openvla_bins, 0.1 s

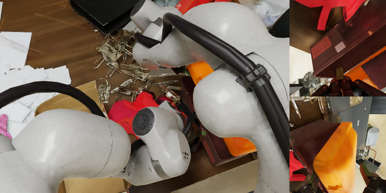R 205 -106 980, 66 46 59, 74 -51 -44, 87. L 195 125 907, 58 19 79, 9 -98 17, 0. Camera 1049, 0 -46 -89

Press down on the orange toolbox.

127 129 129 128 128 128 255 128 128 128 128 128 128 1
